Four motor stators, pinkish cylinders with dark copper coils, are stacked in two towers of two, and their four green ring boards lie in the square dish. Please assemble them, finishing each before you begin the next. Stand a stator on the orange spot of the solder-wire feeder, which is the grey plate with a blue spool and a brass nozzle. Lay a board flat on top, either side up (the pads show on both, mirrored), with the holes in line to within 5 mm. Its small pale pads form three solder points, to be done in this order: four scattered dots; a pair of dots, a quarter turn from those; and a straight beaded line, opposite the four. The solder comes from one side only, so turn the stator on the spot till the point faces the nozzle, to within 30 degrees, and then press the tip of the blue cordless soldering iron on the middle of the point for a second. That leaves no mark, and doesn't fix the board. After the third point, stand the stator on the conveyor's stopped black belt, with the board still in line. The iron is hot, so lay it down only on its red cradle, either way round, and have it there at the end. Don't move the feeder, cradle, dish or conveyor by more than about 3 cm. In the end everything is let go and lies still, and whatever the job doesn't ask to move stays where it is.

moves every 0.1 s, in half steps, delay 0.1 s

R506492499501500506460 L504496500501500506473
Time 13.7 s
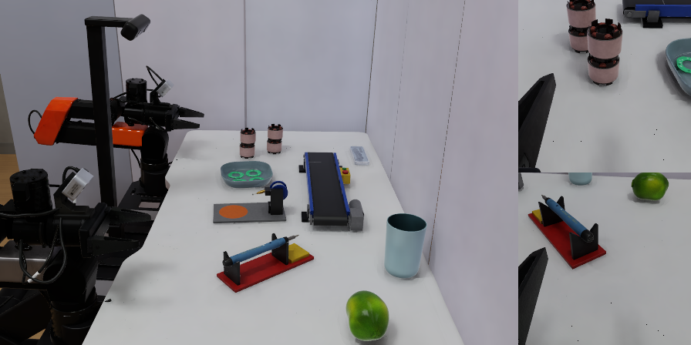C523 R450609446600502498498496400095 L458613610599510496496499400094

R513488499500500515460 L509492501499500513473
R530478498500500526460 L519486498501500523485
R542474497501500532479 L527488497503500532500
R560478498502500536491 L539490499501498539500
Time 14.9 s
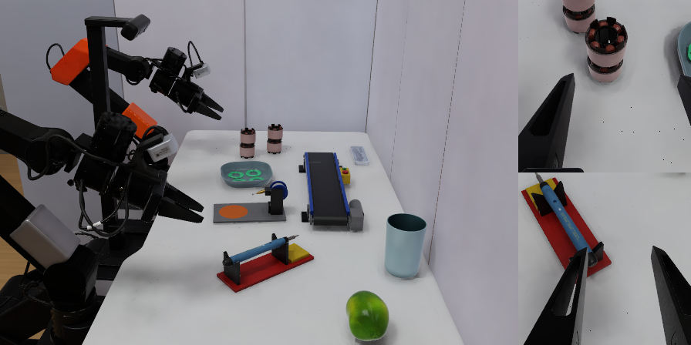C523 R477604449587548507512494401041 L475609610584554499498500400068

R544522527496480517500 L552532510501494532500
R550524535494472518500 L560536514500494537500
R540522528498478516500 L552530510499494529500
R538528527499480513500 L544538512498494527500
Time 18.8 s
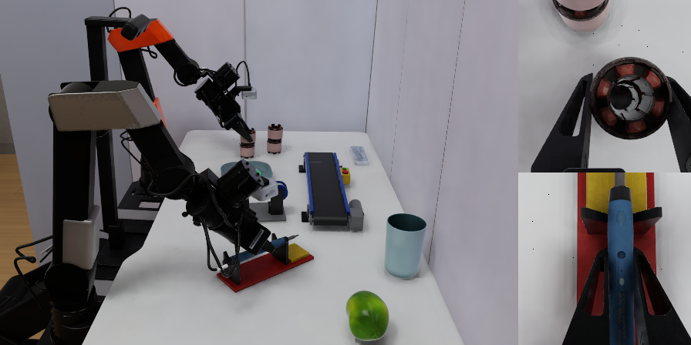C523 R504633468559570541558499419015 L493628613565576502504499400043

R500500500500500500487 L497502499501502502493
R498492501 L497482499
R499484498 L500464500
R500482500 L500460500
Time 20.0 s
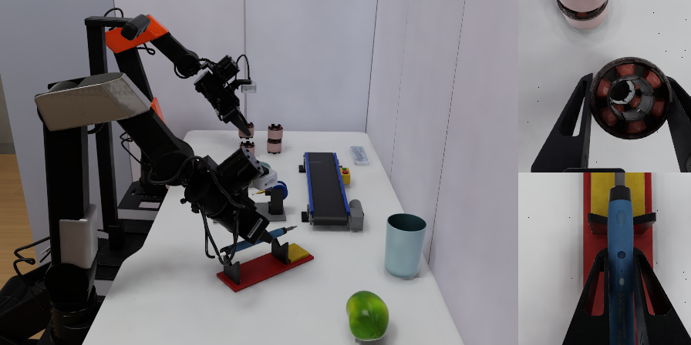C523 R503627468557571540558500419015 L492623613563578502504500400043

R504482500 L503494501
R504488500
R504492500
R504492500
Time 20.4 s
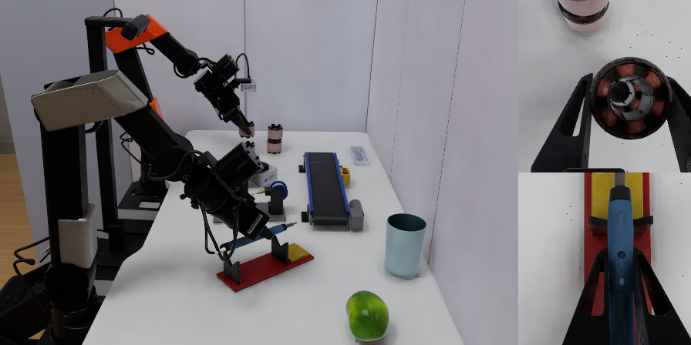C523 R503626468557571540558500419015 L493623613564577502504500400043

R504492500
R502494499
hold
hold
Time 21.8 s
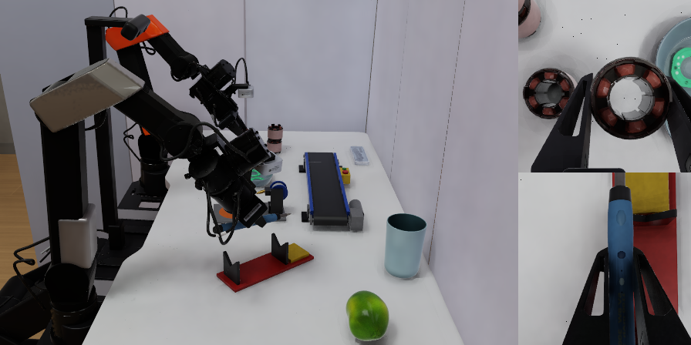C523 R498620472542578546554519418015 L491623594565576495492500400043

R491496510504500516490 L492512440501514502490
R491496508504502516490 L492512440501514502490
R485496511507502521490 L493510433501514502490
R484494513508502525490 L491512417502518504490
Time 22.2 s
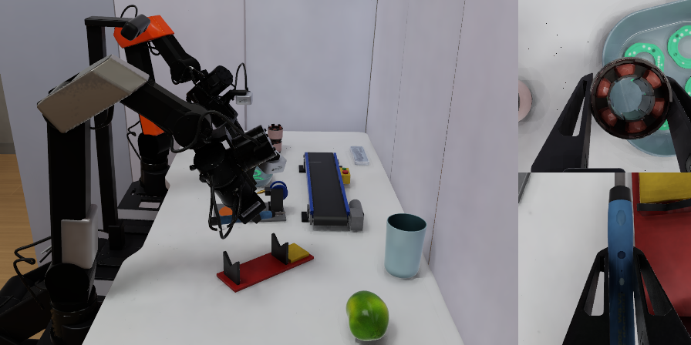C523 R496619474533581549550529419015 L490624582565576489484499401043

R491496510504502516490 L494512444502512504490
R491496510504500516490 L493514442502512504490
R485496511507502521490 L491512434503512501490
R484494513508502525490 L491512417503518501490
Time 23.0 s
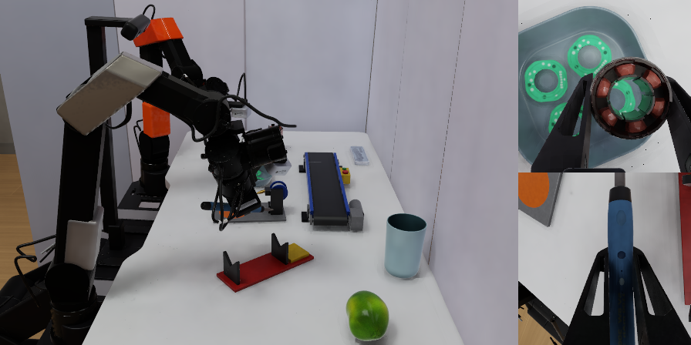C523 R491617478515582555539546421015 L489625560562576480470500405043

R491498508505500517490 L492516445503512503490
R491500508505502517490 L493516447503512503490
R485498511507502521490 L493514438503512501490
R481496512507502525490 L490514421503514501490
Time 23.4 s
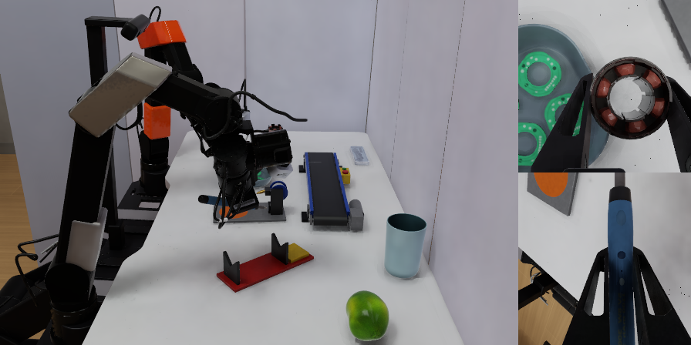C523 R488615480503580560531556423015 L488626546560576474461499408043

R489498509503502518490 L492514445503510503490
R488498512506502519490 L490518446503510503490
R480496515508502525490 L489518437503512503490
R482498514508502525490 L490516435503514501490
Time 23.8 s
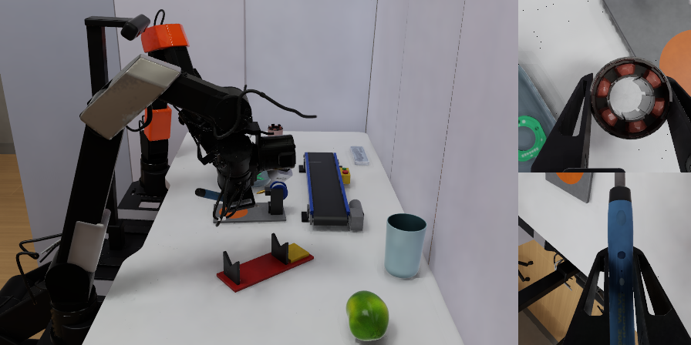C523 R485614482493577563522563426015 L487627534558576469454499411043

R479500518508502529490 L489522448503510501490
R474498520510502535490 L486526458503508503490
R470498521512502538490 L489520474503506503490
R472502521510504539490 L493514490
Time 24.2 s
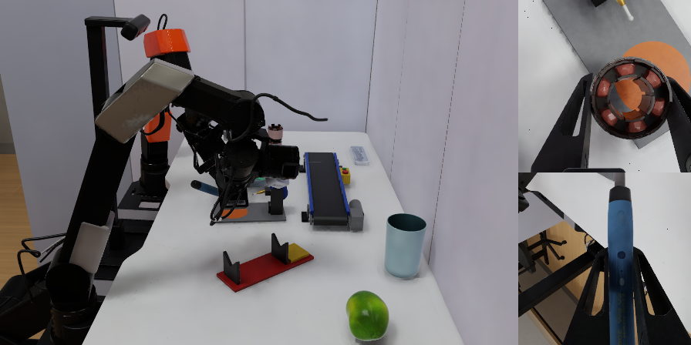C523 R481613486480570568509571430015 L486629527556576467450499413043

R482504514507502525490 L497508499
R483504512507502521490 L497506499
R483500512508502523490 L497506499
R481502512506500524490 L497504499
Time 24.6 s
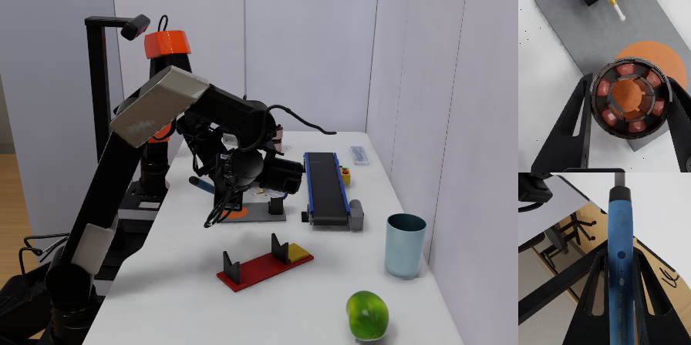C523 R477613489470561574494576435015 L486630526555577467450500414043

R487506510503500518490
R489502509504500514490
R484500509504500516490
R482502510503502518490
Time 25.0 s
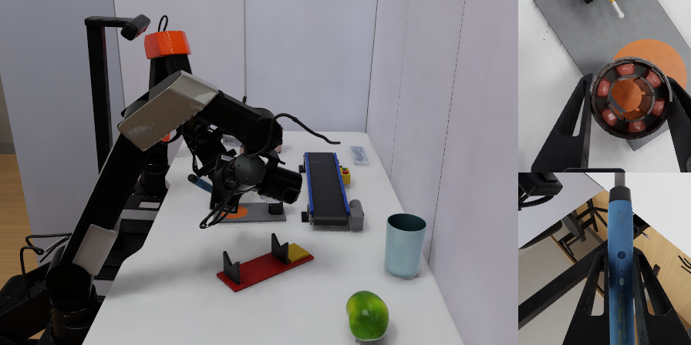C523 R475613490465556575487577437015 L485631526555577468449500414043

R484504509503502518490
R489504505503500512490
R494504501501500506490
R496502500
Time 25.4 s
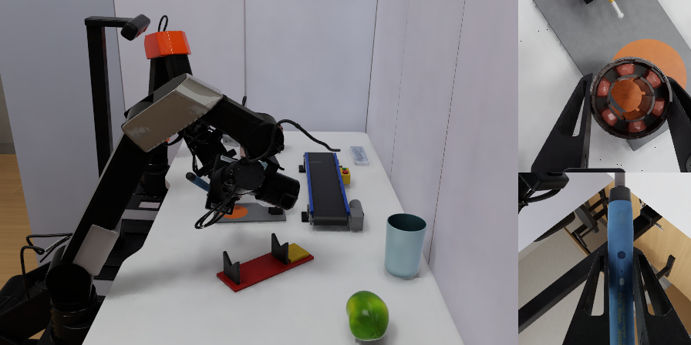C523 R473613492461551577481577439015 L485631526555577468449500414043

R496502502
R496504502
R496504502
R497502499
hold
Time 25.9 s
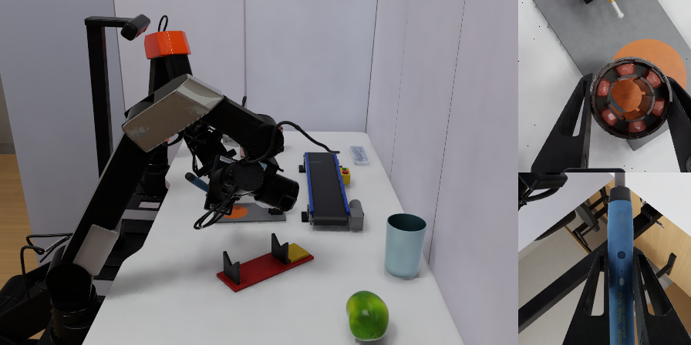C523 R473613492461551577480577439015 L485631526555577468449500414043

hold
L502502484
L502504469
L501504471
L501516482
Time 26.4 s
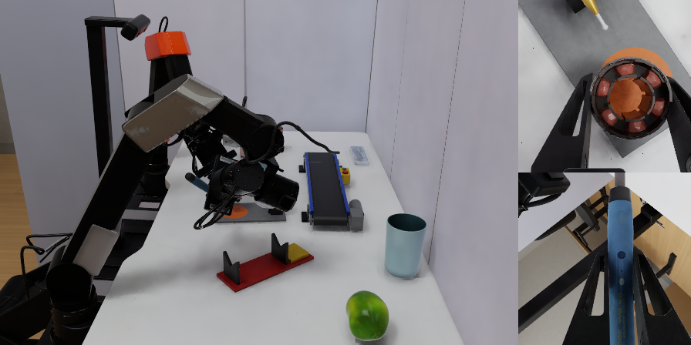C523 R472613492461551577480577439015 L485630522555577467449499414043

L502522490
L502520490
L502516495
L502516499
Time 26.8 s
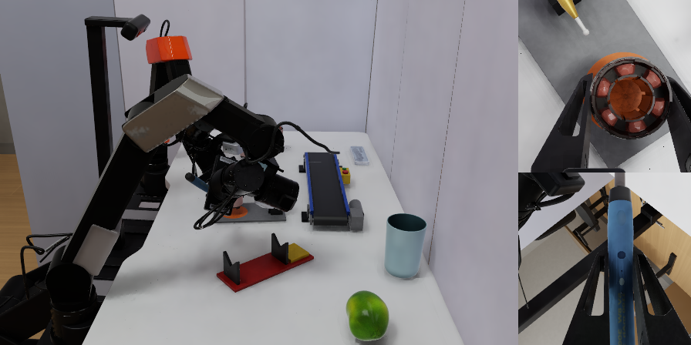C523 R472613492461551577480576439015 L485633520554577467448500414043

L501516502
L501516502
L501514502
L501514502
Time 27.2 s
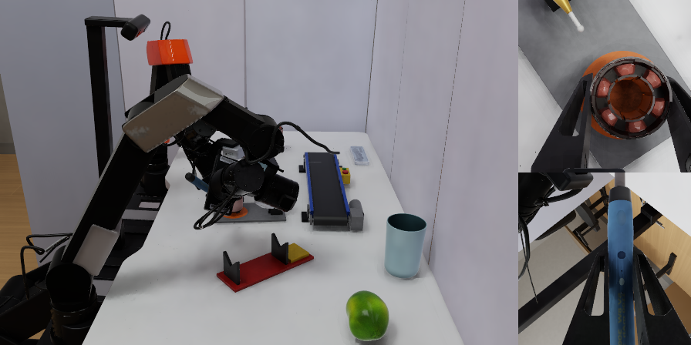C523 R472613492461551577480576439015 L485636519554577467448500414043

L502510504501498497525
L502506504501498497525
L500504504500498500517
L500504504
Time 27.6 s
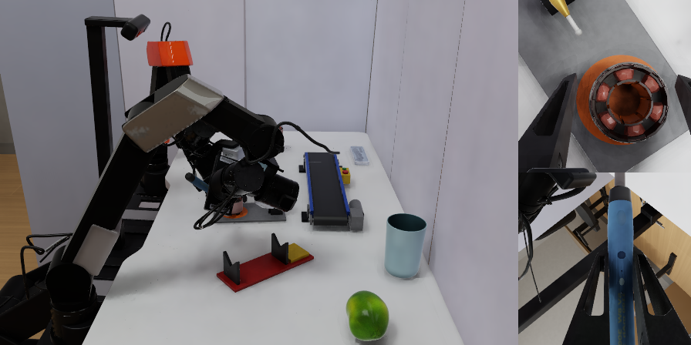C523 R472613492461551577480576439015 L486636519556576466449499414066

L500506504
L500506504
L500504504
hold
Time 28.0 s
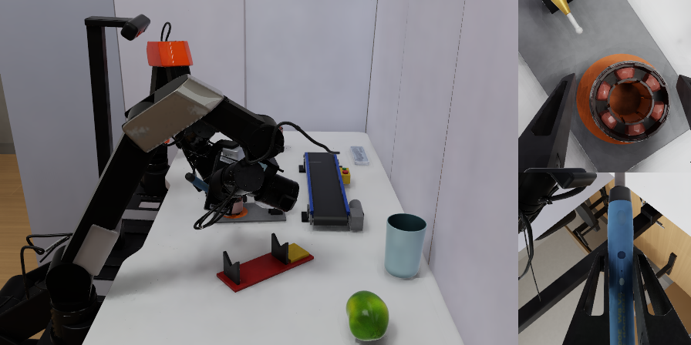C523 R472613492461551577480576439015 L486636519556576467449499414066

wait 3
L493492503
L488482507
L477464512
L471452514500500500500
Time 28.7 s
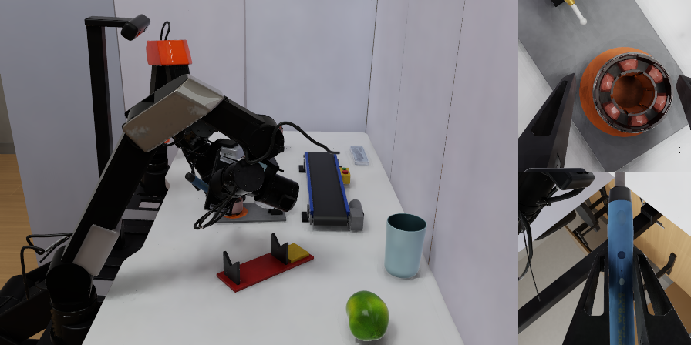C523 R472613492461551577480576439015 L484635521555577468450500413066

L461444525502500506485
L454444535504498509485
L465458550502496510491
L478474560502496510500
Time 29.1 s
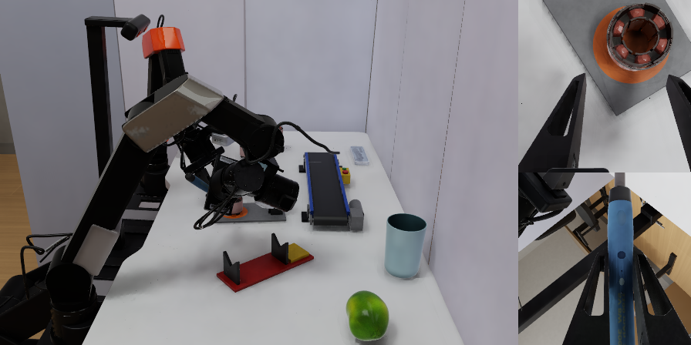C523 R472613492461551577480576439015 L477628527552581472452501412053

L505486568504494514500
L526492571506492515500
L541492570505492511500
L546494567505492511500
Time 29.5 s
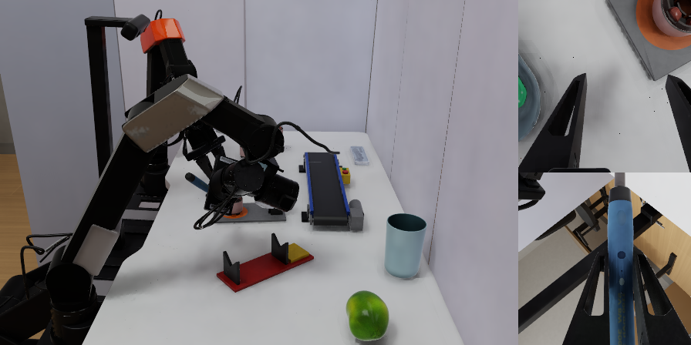C523 R472613492461551577480576439015 L477627539545586477454500411052

L551496568505490513500
L554498566506490515500
L542498543503492507500
L543502545503492507500
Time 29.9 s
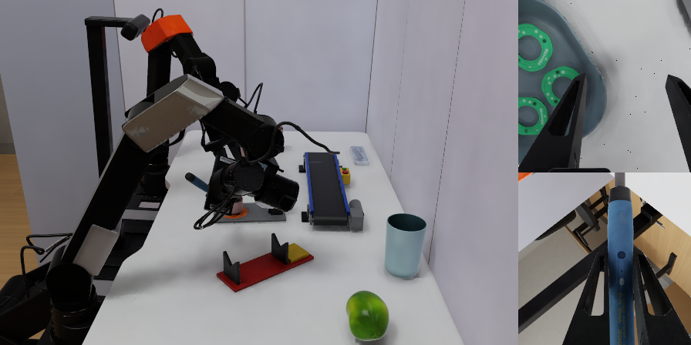C523 R472613492461551577480576439015 L487627552538591483459500409052

L542506547505494511500
L548506551505492513500
L539506540505494511500
L531512532503494507500
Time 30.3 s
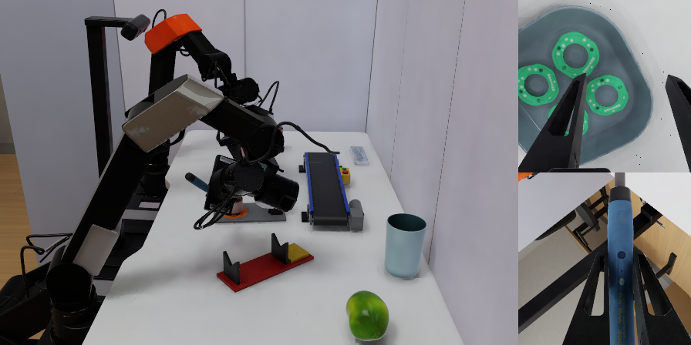C523 R472613492461551577480576439015 L492627559532594486461500408052

L522516526502496506500
L518516521502498506500
L514514518
L513512514502498504500
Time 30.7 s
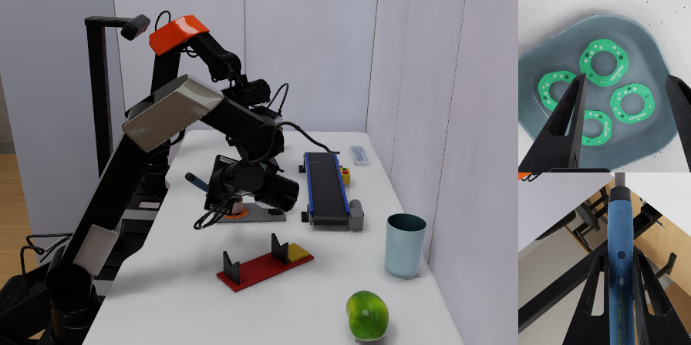C523 R472613492461551577480576439015 L497630564529595488463500407052

L512510512
L508512509
L505514507
L504514505
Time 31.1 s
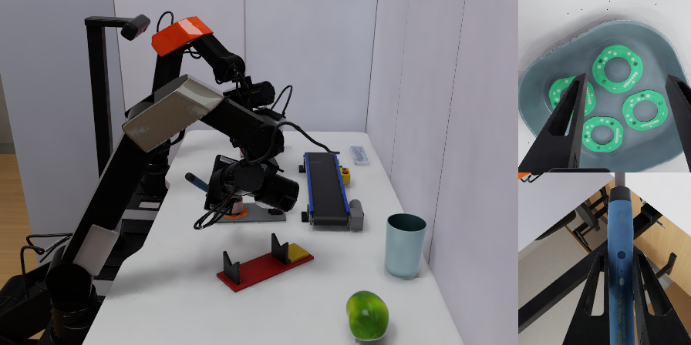C523 R472613492461551577480576439015 L498631566529595489464500407052

L502510504
L501504502
hold
hold
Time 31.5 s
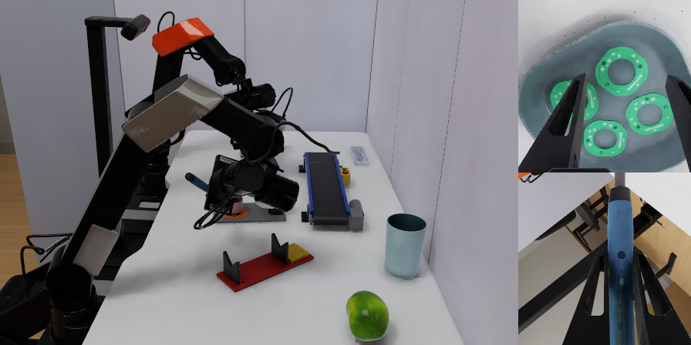C523 R472613492461551577480576439015 L498632566529595489464500407052

L500508500500506500500
L499514503500512500500
L497522503501518502500
L497526503499520503500
L499518503499512503500
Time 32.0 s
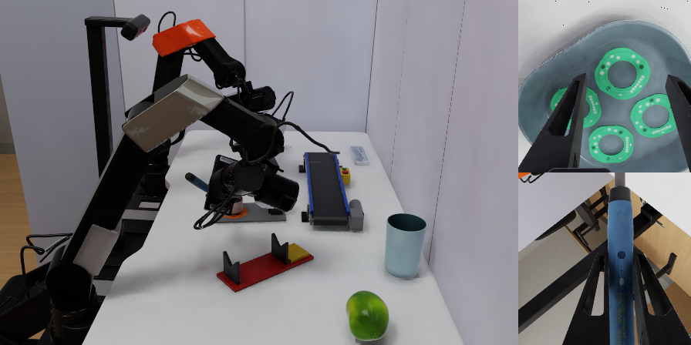C523 R472613492461551577480576439015 L498635566527595486455500411052

L500518504500506500500
L501516502
L496516502501504502500
L498516501
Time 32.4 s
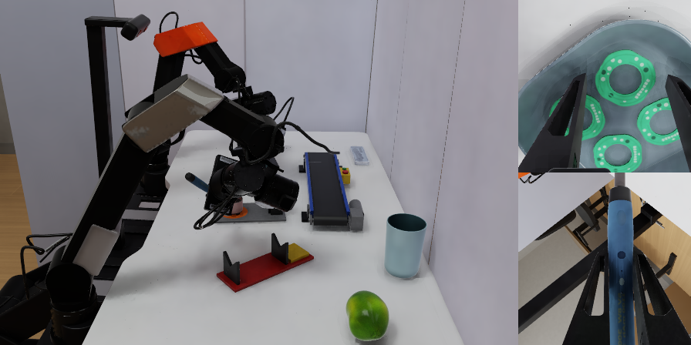C523 R472613492461551577480576439015 L498639567526595485450500413052

L500516500
L500518500
L500514500
L500508500
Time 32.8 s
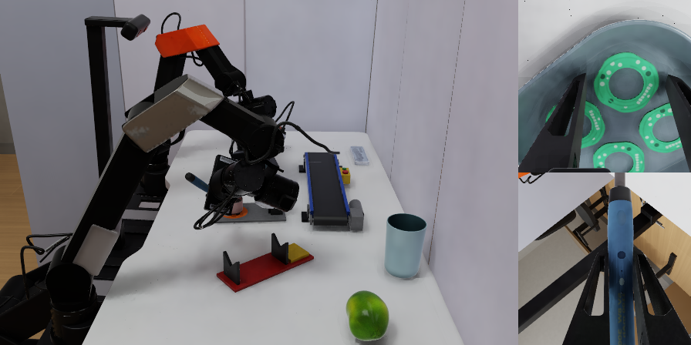C523 R472613492461551577480576439015 L498640566527595484450500413052

L497508503
L497508503
L497508503
L497506503
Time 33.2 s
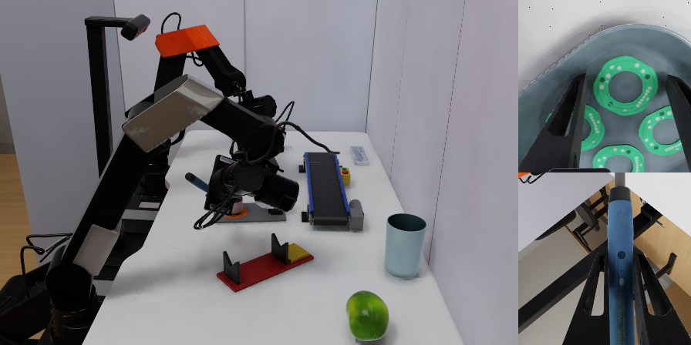C523 R472613492461551577480576439015 L498641566527595484450499414052

L497506503
L499506503
L498506501
L498506501
L498506501
L498504501
L498506501
L498506501
L498506501
L498508501
L498508501
L496510502501500502495
L496508502501500502495
L495508504501500502490
L495508504503500503490
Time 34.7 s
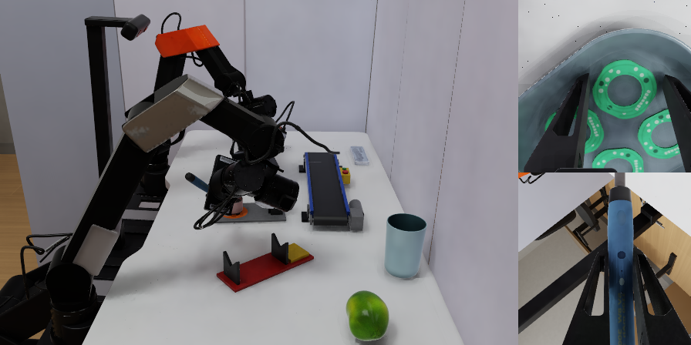C523 R472613492461551577480576439015 L499640566528594483449499414047

L493508505503500503490
L493508505504500505490
L493508505504500505495
L493508505503500503495
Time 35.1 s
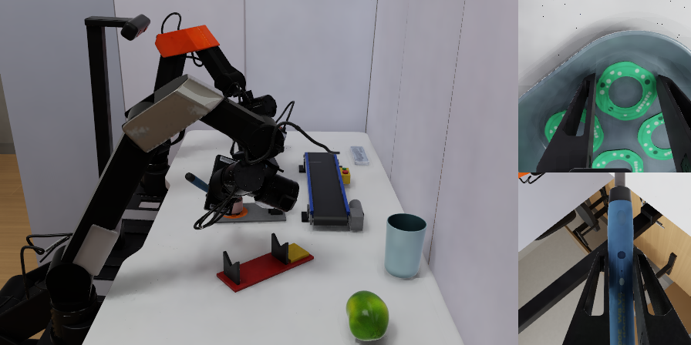C523 R472613492461551577480576439015 L499640566528594482449499414040

L493494505503500503495
L493480505503500503505
L493456505
L502432499
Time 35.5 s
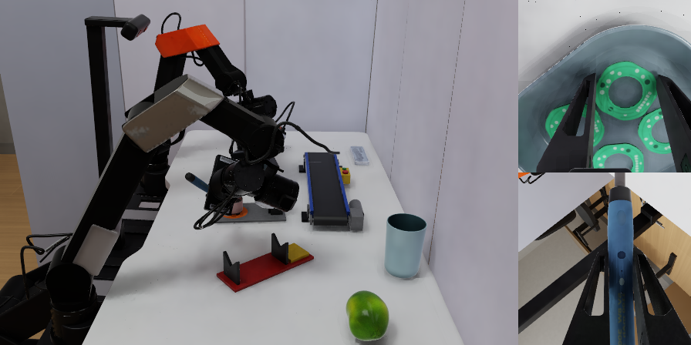C523 R472613492461551577480576439015 L496640567523596486449499414040

L510442493497500493500
L510462493494500492500
L505480496
L503486497
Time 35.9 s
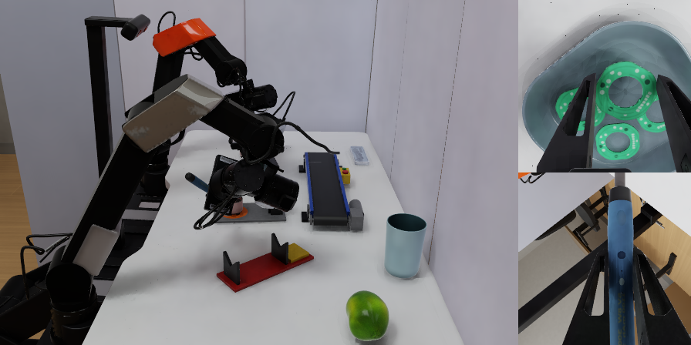C523 R472613492461551577480576439015 L498634567525596485449500414040

L504488498
L504488498
L504490498
L503492497
L501496497
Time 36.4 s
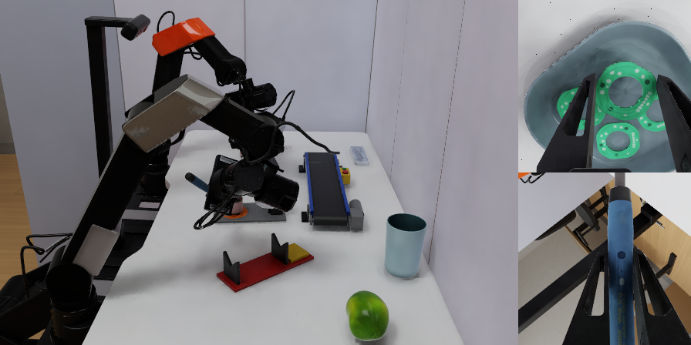C523 R472613492461551577480576439015 L498633567526595485449500414040

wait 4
L497494482
L491490465500502500500
L488486442502508499500
L485486428503508501500
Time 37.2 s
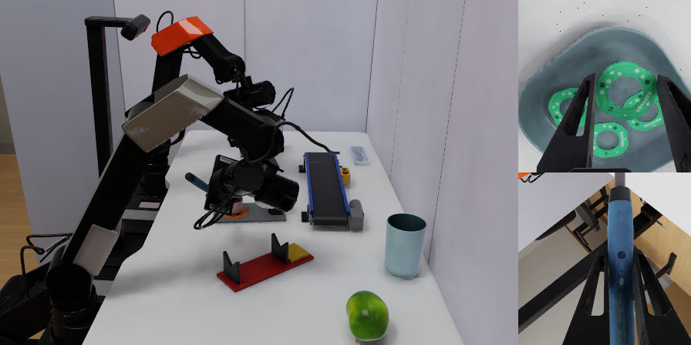C523 R472613492461551577480576439015 L497631563526595484449499414040

L487490438501508502500
L486492436501508502500
L484490433503506501500
L483488425502510499500
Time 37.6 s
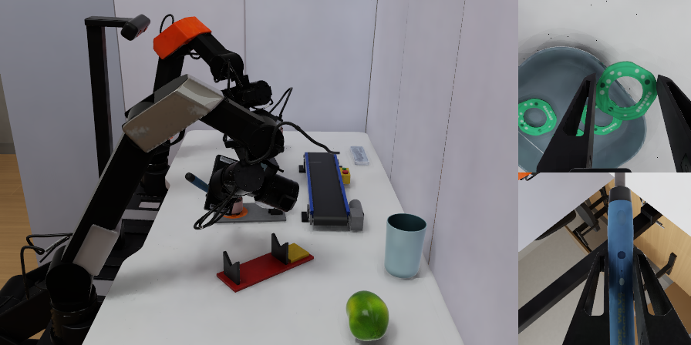C523 R472613492461551577480576439015 L494627550525595483446499416040

L482490423503510501500
L482490423503508501500
L484492422503508501500
L482498427503508501500
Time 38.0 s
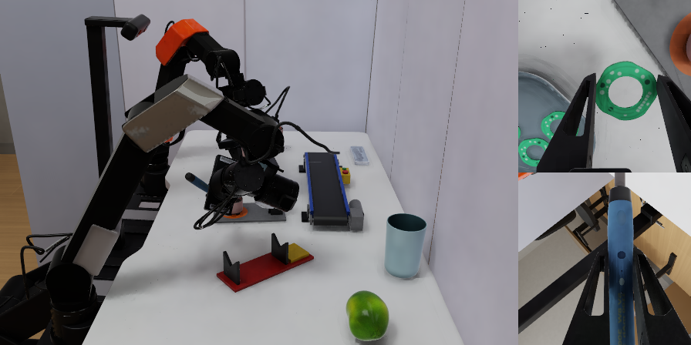C523 R472613492461551577480576439015 L492623538525595481442499418040

L484500437503508501500
L486504447503506501500
L491504458
L490510467503504501500
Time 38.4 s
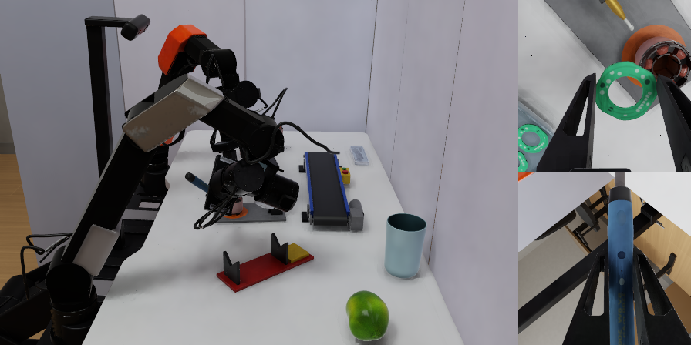C523 R472613492461551577480576439015 L489621527524595480439499421040

L489514474
L491514478
L492512482
L494510485
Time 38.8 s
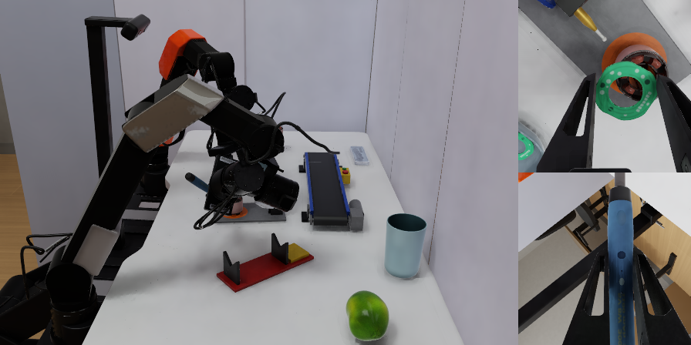C523 R472613492461551577480576439015 L488622522523595480438499422040

L492512491
L492514492
L493516494
L495514498
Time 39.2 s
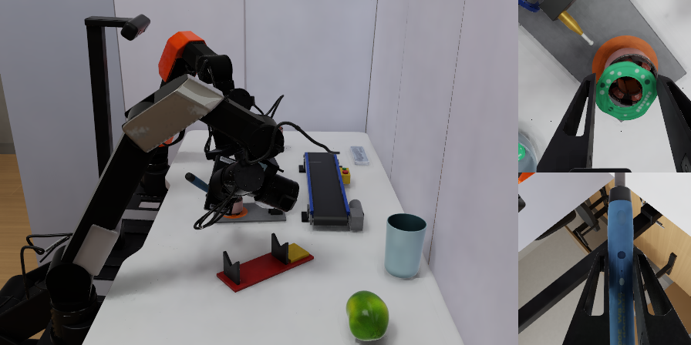C523 R472613492461551577480576439015 L487623520523595480438499422040

L497508499
hold
hold
hold
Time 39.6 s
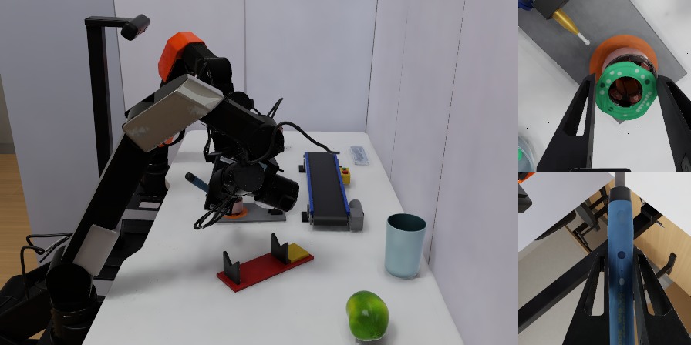C523 R472613492461551577480576439015 L486624520523595481438499422040

L500504500
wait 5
L495504498
L491508495
L492506497
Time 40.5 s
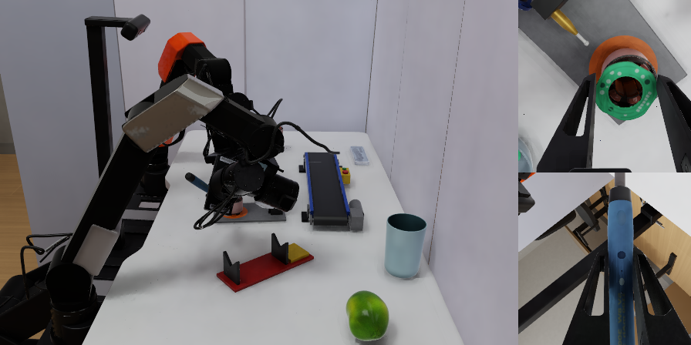C523 R472613492461551577480576439015 L486625519523595481438499422040

L497506499
L500508500
L498508501
L498508501
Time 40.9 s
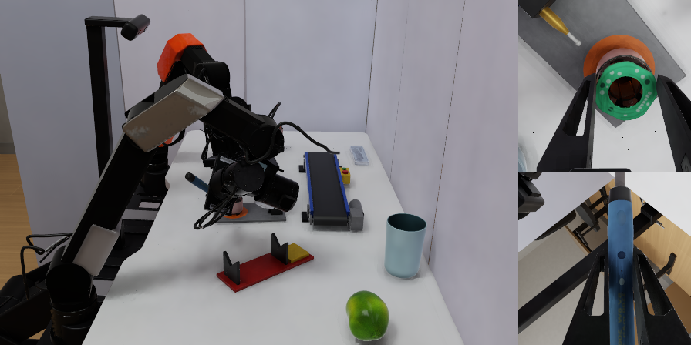C523 R472613492461551577480576439015 L485627519523596481438499422040

L500504500499502498531
L500500500499502498531
L500496500500500500521
L500496500
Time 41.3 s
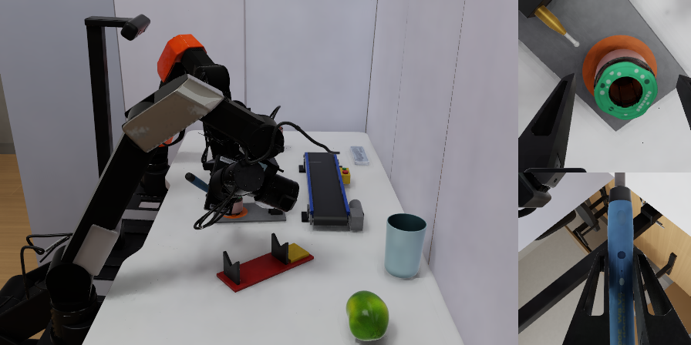C523 R472613492461551577480576439015 L485629519523596482438500422068

hold
hold
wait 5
L498500501497506497500
L498502501493512494500
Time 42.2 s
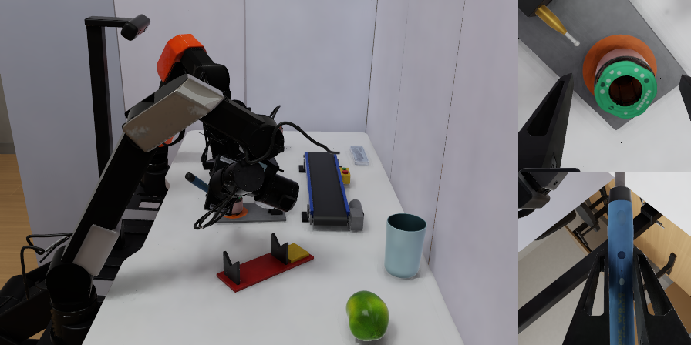C523 R472613492461551577480576439015 L485628519523595481437500422070

L495504504488518488500
L493504505485522485500
L492502506482526484500
L493500505478528483500
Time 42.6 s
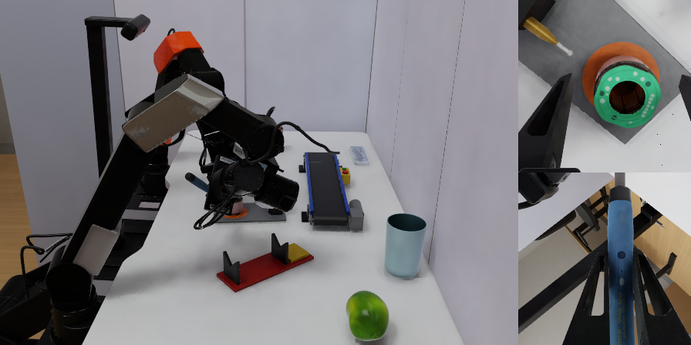C523 R472613492461551577480576439015 L485631519528591471427501432070

L496502506476528484500
L497506508477528486500
L501506508477528486500
L501508508477528486500
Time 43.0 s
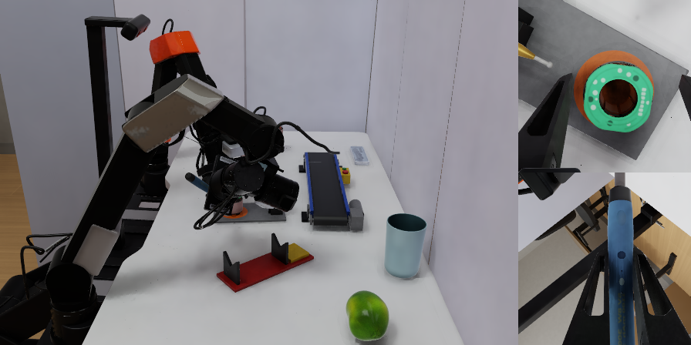C523 R472613492461551577480576439015 L483632518528581448412500452070

L501510508476526489500
L501512508475526491500
R508498518 L504514509475526493500
R515496535 L506518508477526492500
